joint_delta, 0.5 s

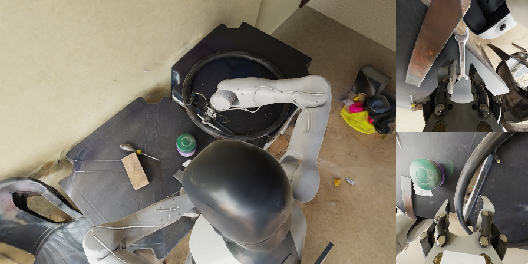R joints -125 36 118 -103 24 8 47, 458 -313 162, 29 13 -95, 39 -92 -1, 62. L joints 3 -72 21 -118 33 -28 -66, 192 15 29, -6 -6 -100, -72 70 0, 26. Camera 59 127 1198, 32 -31 -90, -69 -72 0

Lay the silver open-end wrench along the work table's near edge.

R500500500500500500500502 L514497508511513504507501
